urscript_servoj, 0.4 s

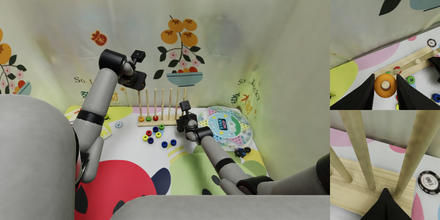R joints -1 -5 -13 -71 -8 15 -6, 633 -25 26, 80 30 -52, 35 -94 0, 0. L joints -18 18 -7 -112 7 78 -23, 631 160 247, 59 -27 -76, -40 -92 1, 27. Torso joints 690. Base. Camera 67 60 667, 70 0 -71, 0 -100 1
servoj([-0.0091, -0.0951, -0.2220, -1.2332, -0.1429, 0.2648, -0.1120]) # right
rq_move(255) # right
servoj([-0.3111, 0.3092, -0.1162, -1.9488, 0.1296, 1.3535, -0.3999]) # left
rq_move(178) # left
set_torso([0.690])
set_base([0.000, 0.000, 0.0000])

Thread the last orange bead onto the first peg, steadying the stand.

servoj([-0.0052, -0.0940, -0.2215, -1.2215, -0.1427, 0.2467, -0.1118]) # right
servoj([-0.3090, 0.3254, -0.1162, -1.9335, 0.1296, 1.3226, -0.3986]) # left
rq_move(193) # left
